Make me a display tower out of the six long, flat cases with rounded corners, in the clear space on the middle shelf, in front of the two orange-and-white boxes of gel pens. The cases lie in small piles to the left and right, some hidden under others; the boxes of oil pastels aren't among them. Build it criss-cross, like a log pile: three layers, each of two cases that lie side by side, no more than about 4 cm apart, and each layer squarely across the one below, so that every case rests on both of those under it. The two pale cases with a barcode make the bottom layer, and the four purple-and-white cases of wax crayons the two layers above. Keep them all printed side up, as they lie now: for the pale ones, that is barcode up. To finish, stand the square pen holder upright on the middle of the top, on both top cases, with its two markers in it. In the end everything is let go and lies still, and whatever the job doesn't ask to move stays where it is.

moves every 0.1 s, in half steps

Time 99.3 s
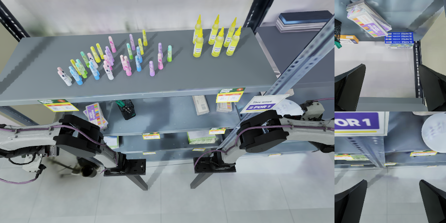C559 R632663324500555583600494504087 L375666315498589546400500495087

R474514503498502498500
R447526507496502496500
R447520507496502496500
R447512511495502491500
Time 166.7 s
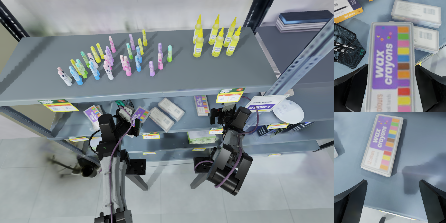C559 R570699362473539588596501529086 L464685343548536580585502448074

L555468550528532501490
L564470548528530499490
L562474542524528498490
L562480544520522496490
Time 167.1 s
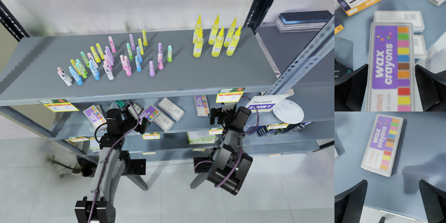C559 R570699362473539588596501529086 L474685347562534571574503433074

L561478552523514494490
L552476547523510494490
L558478548521506492490
L561472554521502490490
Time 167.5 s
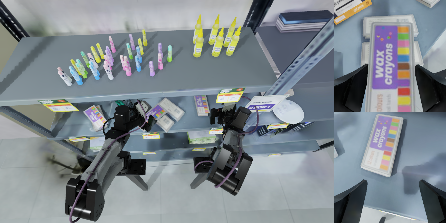C559 R570699362473539588596501529086 L483688351567534565569503428074

L553466549523500490490
L557472552519496488490
L561466558521490486490
L559460556524490484490
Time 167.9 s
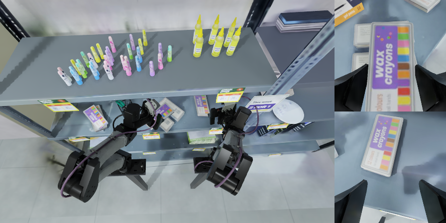C559 R570699362473539588596501529086 L493693354569536563567501426074

L561476552517490488490
L557476556515486489490
L561478556513486489490
L547464553515488487490
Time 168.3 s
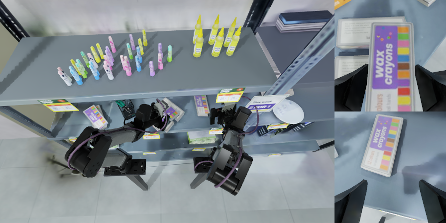C559 R570699362473539588596501529086 L500702356566543562569499427074

L535460552517490486490
L532462547519492486490
L534470540515494487490
L533472535515496489490
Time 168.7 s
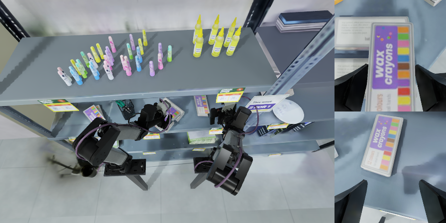C559 R570699362473539588596501529086 L502705359563545563571499430074

L531466537515496487490
L531462537517496488490
L529462535515496487490
L529464533515498487490
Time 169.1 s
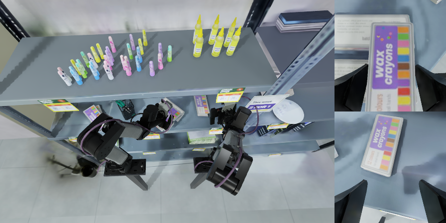C559 R570699362473539588596501529086 L504708359562546563572499431074

L529464533515498487490
L529466531515498487490
L527462529515498487490
L521460528515498487490
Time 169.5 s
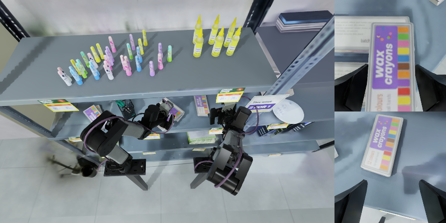C559 R570699362473539588596501529086 L505709360562546564572499431074

L520460526513498489490
L520460526513498489490
L520460526513498489490
L520462524513500489490
L516466522513500489490
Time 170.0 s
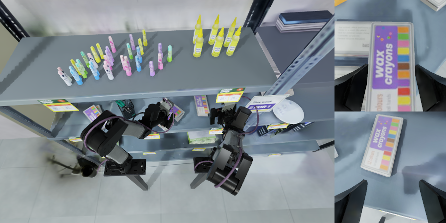C559 R570699362473539588596501529086 L506706362562543565573499431074

L513474515511500493490
L507484509507500495490
L503490506
L502496502
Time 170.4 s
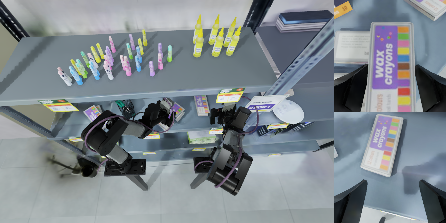C559 R570699362473539588596501529086 L507704363564538567573499431074

hold
hold
hold
L506510499
L514518499
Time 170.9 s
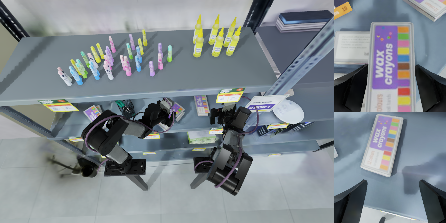C559 R570699362473539588596501529086 L508704363564539567573499431074

L514518499
L510512501
L504504504
L502506504
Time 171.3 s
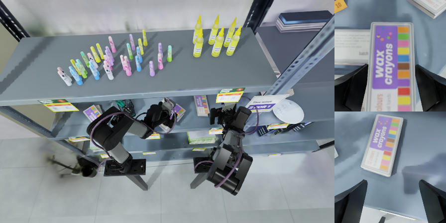C559 R570699362473539588596501529086 L509707363564539566572499431074

L500512502
L500516500
L498518498
L496516496
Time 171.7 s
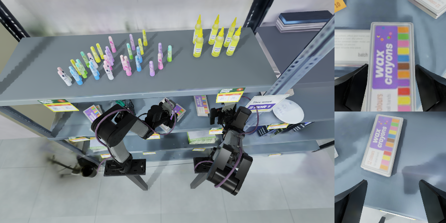C559 R570699362473539588596501529086 L510709364564538567572499431074

L495512493
L495508493
L493508491
L491512489
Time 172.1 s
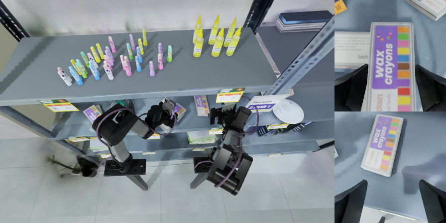C559 R570699362473539588596501529086 L510709365564537567573499431074

L491514489
L491514489
L491514489
L493512491
L497508494
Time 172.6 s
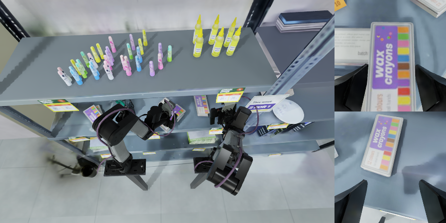C559 R570699362473539588596501529086 L510710364564538567573499431074

L498504498
L498504498
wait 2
L498502500500500500514
L500502500500500500513
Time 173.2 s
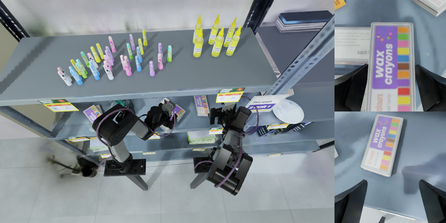C559 R570699362473539588596501529086 L510710364564538567573499431080

L500502500500500500511
L498506498
L498506498
L498506498
L498506498
L498506498
L493484491
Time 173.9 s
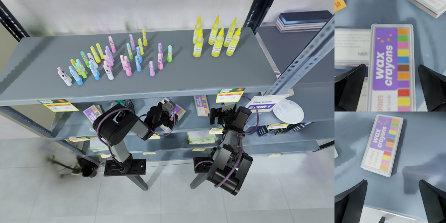C559 R570699362473539588596501529086 L510710364564537567573499431085

L487460487
L468444479496496502500
L452436475496492502500
L429466469487486507500
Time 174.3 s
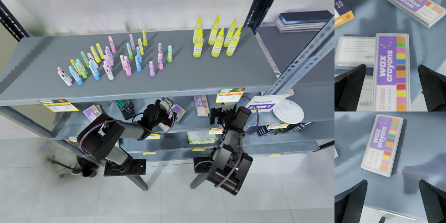C559 R570699362473539588596501529086 L507698362564533569573500432085

L409498467479480510500
L409518469477480512500
L407526467477478512500
L405526467477476510500
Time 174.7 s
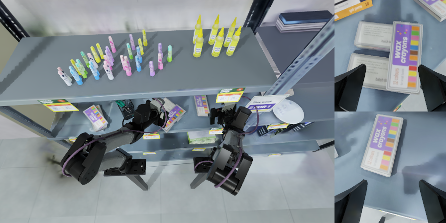C559 R570699362473539588596501529086 L494696359555538574581498441085

L405522467477476510500
L405520467479474508500
L407524463479472508500
L408530459479472508500
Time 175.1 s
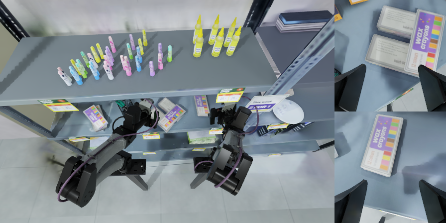C559 R570699362473539588596501529086 L479695357543542580589497454085

L406532459479468510500
L403534460479466510500
L411534461481468508500
L409534461481466508500
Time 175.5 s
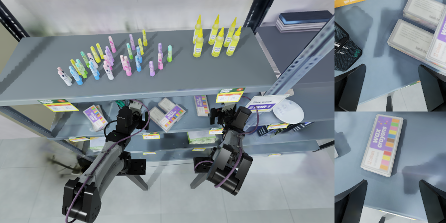C559 R570699362473539588596501529086 L465696353527547584596497471085

L409532461483464508500
L423526466485470509500
L421526466485468511500
L417524466487466511500
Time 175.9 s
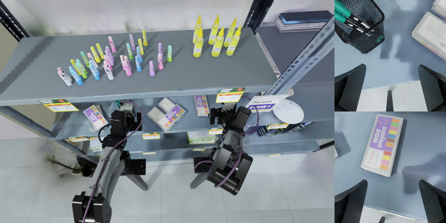C559 R570699362473539588596501529086 L452698350510550586599498490085

L426518471489470511500
L424508479495470512500
L419502484497468512500
L431496487501474512500
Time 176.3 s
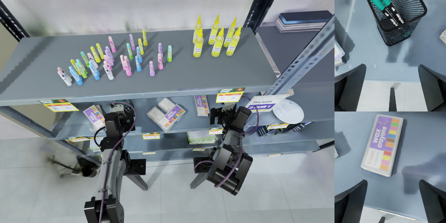C559 R570699362473539588596501529086 L440699348491552585599501510086

L432486495505474515500
L429476503511474515500
L435474506511476515500
L426468513515472515500
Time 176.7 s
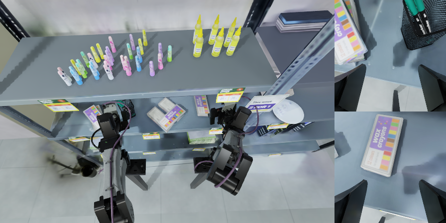C559 R570699362473539588596501529086 L430697348477549584597504525086

L422464519517472516500
L426464517517474516500
L419464522519472516500
L417462528521470514500
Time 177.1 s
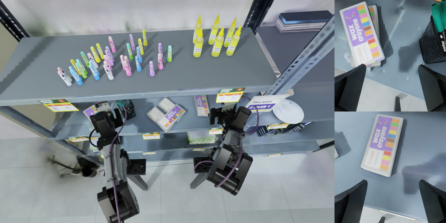C559 R570699362473539588596501529086 L419695350462544581592506539086

L423466525519474514500
L420466532521472510500
L418460542525472508500
L434460538523478508500
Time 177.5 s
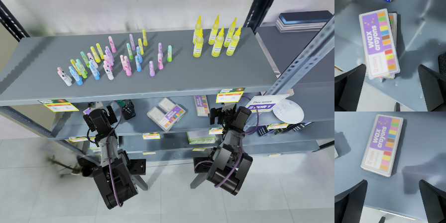C559 R570699362473539588596501529086 L409698353451544576585506552086

L434468542522476504500
L433460546526476505500
L433462546524478504500
L446472537520482504500
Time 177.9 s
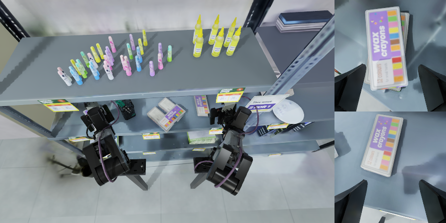C559 R570699362473539588596501529086 L402704356446546570580503560086

L459470530520486506500
L465472527518488506500
L468478521512490503500
L470478519510492503500
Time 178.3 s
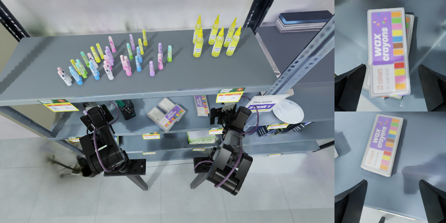C559 R570699362473539588596501529086 L400706357444546569578501563086

L472478517510492505500
L474476520510494505500
L474476520510494505500
L476478520510494505500
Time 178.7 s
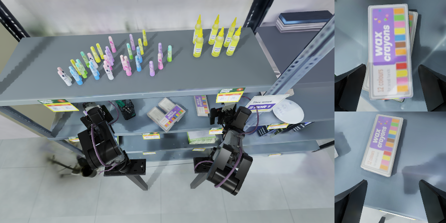C559 R570699362473539588596501529086 L399709357443547567577501564086

L476476520510494505500
L476472518510494505500
L478466518511496507500
L478464518511496507500
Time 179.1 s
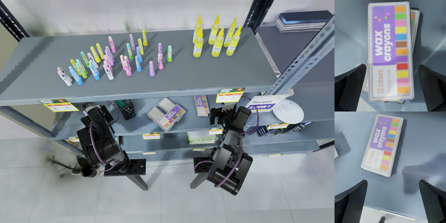C559 R570699362473539588596501529086 L399710358443548567576501565086

L478466518511496507500
L480468516510496505500
L483472514508496505500
L489482509506498503500
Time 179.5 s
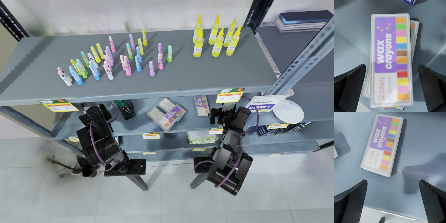C559 R570699362473539588596501529086 L396706360441544568575500566086

L496492504
hold
hold
hold
L500506500
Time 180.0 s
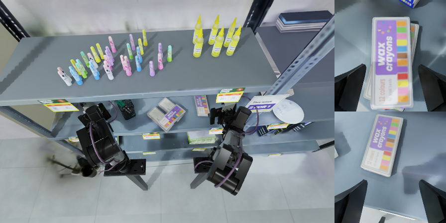C559 R570699362473539588596501529086 L396706360440543568575499566086

L500512500
L502518500
L502526498
L505528494
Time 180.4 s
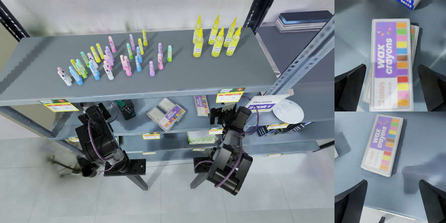C559 R570699362473539588596501529086 L395707361440542568575499566086

L507530493
L509528491
L509526487
L512524485
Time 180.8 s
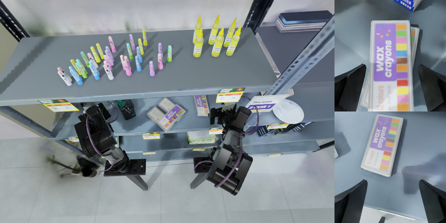C559 R570699362473539588596501529086 L394707362440540569575499566086

L512524483494500497500
L514526483492500497500
L514528481492500495500
L512524485492502495500
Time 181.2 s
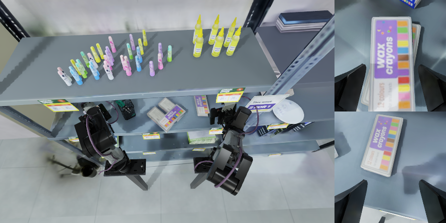C559 R570699362473539588596501529086 L395709360440542568574499567086

L507514491
L506508497
L504508496
L504506498
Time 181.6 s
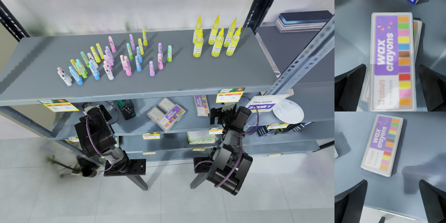C559 R570699362473539588596501529086 L396710360440542568574499567086

L504504500
L504504500
L502504500
L502504500
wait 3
L502502500500500500474
L502500500500500500474
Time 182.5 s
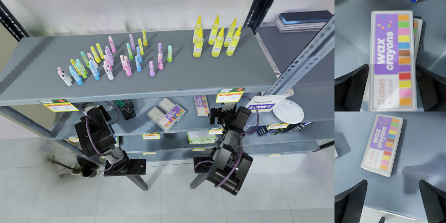C559 R570699362473539588596501529086 L396710360440543567575500567074

L500500500500500500483
L500500500500500500487
L500500500500500500487
L500500500500500500487
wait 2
L500484500
L500468500
L507446493500498502490
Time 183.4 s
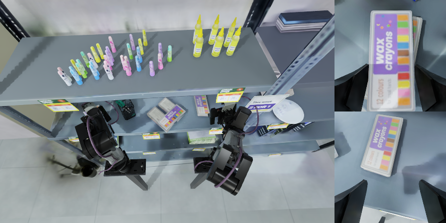C559 R570699362473539588596501529086 L397710358441545567575500567073

L511426491502496502490
L520414482506490505490
L527414474506484505490
L532428457504476502490
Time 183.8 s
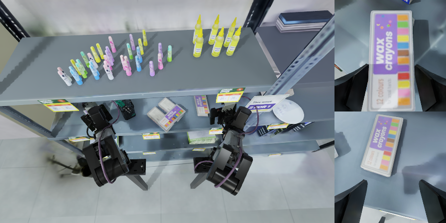C559 R570699362473539588596501529086 L402700355440544567575500566073

L535442445502468502490
L534452437502464502490
L535456433502462502490
L529456430502466502490
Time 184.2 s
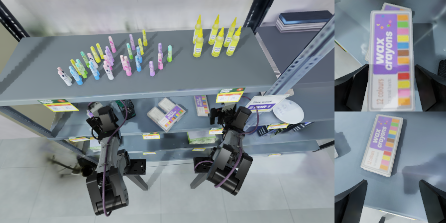C559 R570699362473539588596501529086 L412696348436545563570500571073

L529454430502472502490
L530446435506482505490
L534446437506492505490
L536446439506506505490
